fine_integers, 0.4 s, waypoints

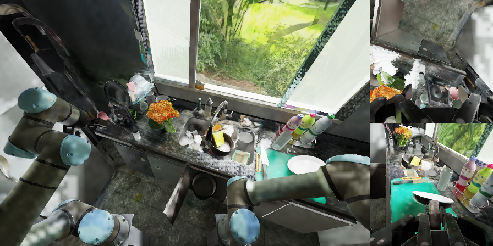R 189 -912 202, 66 54 -52, 71 -68 20, 23. L 372 364 400, 43 0 -90, -2 100 0, 88. Camera -92 -57 959, 66 0 -75, 0 -100 0
18948,-91218,20234,-23037,-11362,-13987,2301,37224,36429,39999,-221,26949,19,8759

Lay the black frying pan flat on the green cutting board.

14927,-94562,8834,-22654,-10368,-15760,0,37225,36430,40005,-221,26948,19,8760
